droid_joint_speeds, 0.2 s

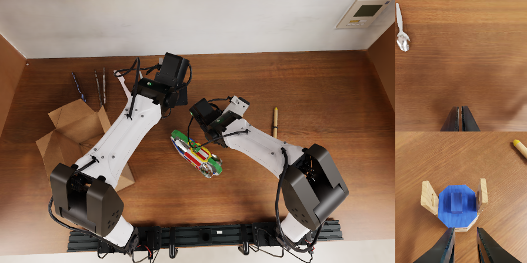R joints 37 108 73 -39 44 69, 383 -108 105, 56 -44 -70, -62 -78 -1, 19. L joints -25 104 91 -45 -15 -21, 442 101 189, 55 2 -83, 2 -100 -1, 4. Camera 67 31 793, 36 -2 -93, -3 -100 0

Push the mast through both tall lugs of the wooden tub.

[0.06, -0.03, 0.03, -0.13, 0.00, 0.08, 0.80, 0.00, 0.00, 0.00, 0.00, 0.00, 0.00, 0.96]
